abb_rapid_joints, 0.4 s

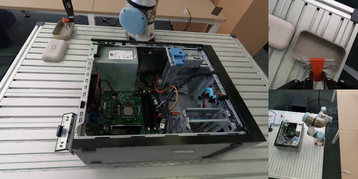R joints -22 -99 139 -131 -90 -224, 363 -1 75, 0 0 -100, 38 -93 0, 20. Camera 129 734 483, -12 -59 -80, -99 6 10
MoveAbsJ [-21.8,-98.6,139.2,-131.5,-89.8,-224.0], vmax, fine, tool0;
g_MoveTo 20.1;

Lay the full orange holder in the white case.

MoveAbsJ [-19.3,-93.2,135.3,-132.9,-89.8,-233.2], vmax, fine, tool0;
g_MoveTo 4.1;
